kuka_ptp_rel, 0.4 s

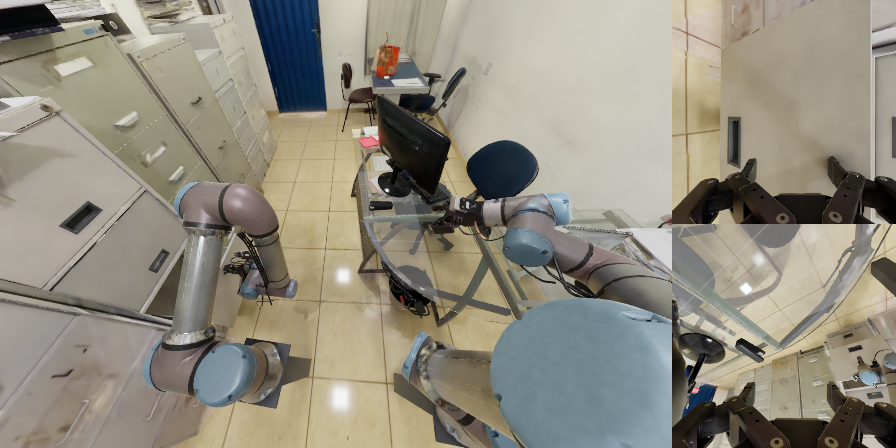R joints 59 -94 126 -120 -40 -91, 516 -218 227, 38 67 -64, -87 50 0, 87. L joints 89 -30 135 -187 -36 -9, 345 652 -151, -7 81 -58, -4 58 82, 87. Camera 57 26 771, 58 12 -80, 13 -99 -5

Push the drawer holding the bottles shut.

R: GRIP(87.5)
L: PTP_REL {A1 3.76, A2 1.28, A3 -1.74, A4 -4.91, A5 0.16, A6 6.55}
L: GRIP(87.2)
